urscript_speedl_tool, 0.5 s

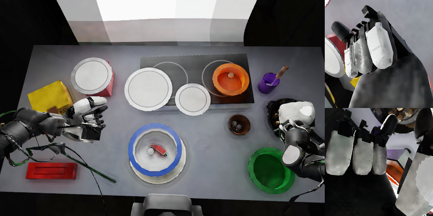R 392 798 224, -16 98 10, -27 6 -96, 31, tips 44 100 67, 46 43 73, 26 75 5, 39 74 -10, 51 73 -28. L -215 726 292, 58 16 80, -9 99 -13, 24, tips 19 -97 76, 19 -46 77, 18 -73 13, 35 -73 3, 51 -72 -7. Camera 870, -3 93 36, 100 4 0

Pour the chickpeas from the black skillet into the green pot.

speedl(in_tool([0.110, -0.011, -0.011, -0.02, 0.21, 0.42]), a=5) # right
rq_move(149) # right
set_thumb([0.000, 0.002, 0.000]) # right
set_index([0.000, -0.003, 0.001]) # right
set_middle([0.000, 0.000, 0.000]) # right
set_ring([0.000, 0.000, 0.000]) # right
set_little([0.000, 0.000, 0.000]) # right
speedl(in_tool([0.000, 0.000, 0.000, 0.00, 0.00, 0.00]), a=5) # left
rq_move(179) # left
set_thumb([0.000, 0.000, 0.000]) # left
set_index([0.000, 0.000, 0.000]) # left
set_middle([0.000, 0.000, 0.000]) # left
set_ring([0.000, 0.000, 0.000]) # left
set_little([0.000, 0.000, 0.000]) # left
